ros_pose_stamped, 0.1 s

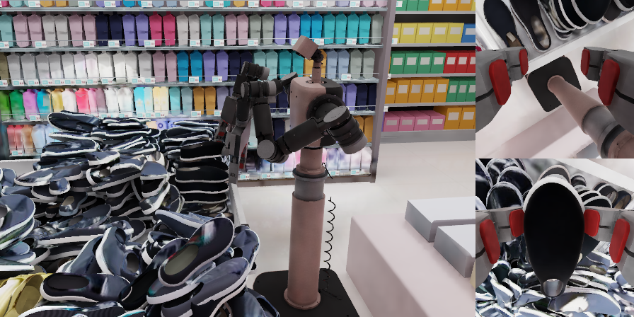R 409 -153 348, 29 7 -96, -28 96 -2, 67. L 355 103 330, 4 -34 -94, -44 -85 29, 85. Camera 525 1774 1015, -10 -93 -34, -99 10 0
right_pose: {position: {x: 0.4089, y: -0.1535, z: 0.3476}, orientation: {x: -0.143, y: 0.979, z: 0.012, w: 0.148}}
right_gripper: {position: 0.0666}
left_pose: {position: {x: 0.3554, y: 0.1029, z: 0.3305}, orientation: {x: 0.960, y: -0.220, z: 0.057, w: 0.162}}
left_gripper: {position: 0.0848}

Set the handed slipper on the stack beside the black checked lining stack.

right_pose: {position: {x: 0.4096, y: -0.1542, z: 0.3467}, orientation: {x: -0.087, y: 0.984, z: 0.007, w: 0.154}}
right_gripper: {position: 0.0179}
left_pose: {position: {x: 0.3563, y: 0.1029, z: 0.3288}, orientation: {x: 0.968, y: -0.184, z: 0.047, w: 0.167}}
left_gripper: {position: 0.0862}
